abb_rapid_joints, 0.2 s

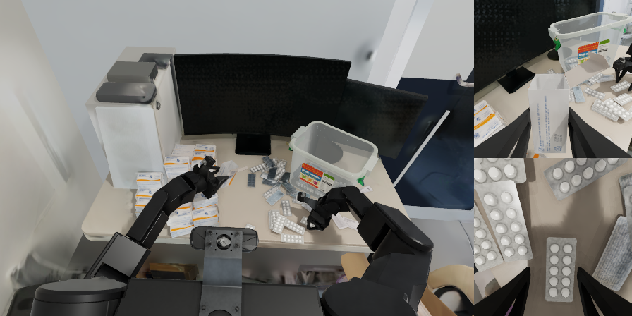R joints -53 35 66 -44 -41 52 40, 519 -290 21, 12 26 -96, 89 -45 -1, 52. L joints 31 -18 -27 87 26 -24 -30, 552 45 230, 68 -68 -26, -73 -67 -16, 39. Camera -124 -22 945, 73 2 -69, 4 -100 1
T_ROB_R: MoveAbsJ [-52.8,34.9,66.0,-44.2,-41.0,51.7,39.7], vmax, fine, tool0;
T_ROB_R: g_MoveTo 51.5;
T_ROB_L: MoveAbsJ [30.5,-17.6,-26.7,86.6,25.7,-23.8,-29.6], vmax, fine, tool0;
T_ROB_L: g_MoveTo 39.0;

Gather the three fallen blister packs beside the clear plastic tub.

T_ROB_R: MoveAbsJ [-52.6,38.9,65.7,-53.5,-36.8,53.7,34.4], vmax, fine, tool0;
T_ROB_R: g_MoveTo 46.3;
T_ROB_L: g_MoveTo 36.7;
